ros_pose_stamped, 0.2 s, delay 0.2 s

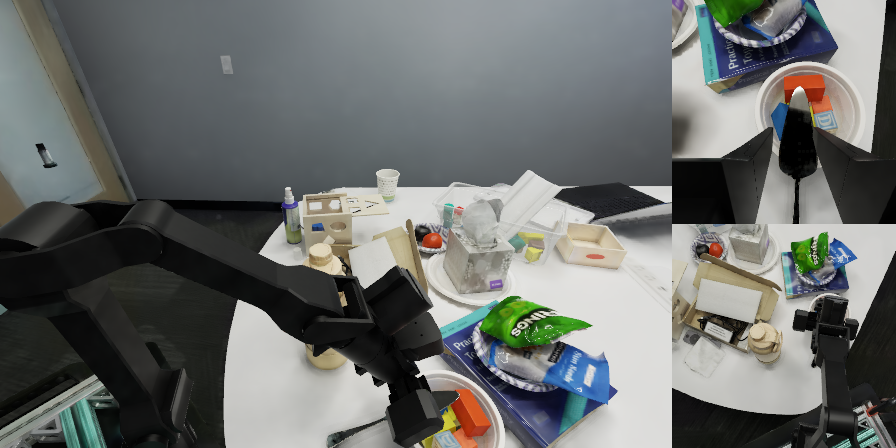R 306 -216 118, 48 -35 -80, -59 -81 0, 36. Camera 38 -328 573, 59 61 -52, 70 -71 -4
pose: {position: {x: 0.3062, y: -0.2156, z: 0.1177}, orientation: {x: 0.903, y: -0.293, z: 0.298, w: 0.099}}
gripper: {position: 0.0362}

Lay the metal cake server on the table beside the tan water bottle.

pose: {position: {x: 0.2951, y: -0.2164, z: 0.1126}, orientation: {x: 0.902, y: -0.299, z: 0.295, w: 0.100}}
gripper: {position: 0.0355}
